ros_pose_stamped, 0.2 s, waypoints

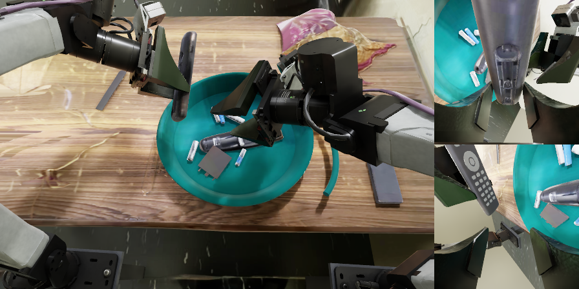R 271 2 162, 37 78 -50, -13 -49 -86, 69. L 332 102 168, 10 -85 -52, -25 -52 81, 48. Camera 7 -1 599, 43 5 -90, 5 -100 -2
right_pose: {position: {x: 0.2709, y: 0.0023, z: 0.1619}, orientation: {x: -0.853, y: 0.149, z: -0.133, w: 0.483}}
right_gripper: {position: 0.0687}
left_pose: {position: {x: 0.3322, y: 0.1024, z: 0.1678}, orientation: {x: 0.867, y: -0.084, z: 0.105, w: 0.480}}
left_gripper: {position: 0.0478}

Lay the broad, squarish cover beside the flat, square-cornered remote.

right_pose: {position: {x: 0.2587, y: 0.0031, z: 0.1358}, orientation: {x: -0.905, y: 0.195, z: -0.122, w: 0.359}}
right_gripper: {position: 0.0686}
left_pose: {position: {x: 0.3290, y: 0.1369, z: 0.1465}, orientation: {x: 0.912, y: -0.094, z: 0.059, w: 0.395}}
left_gripper: {position: 0.0040}
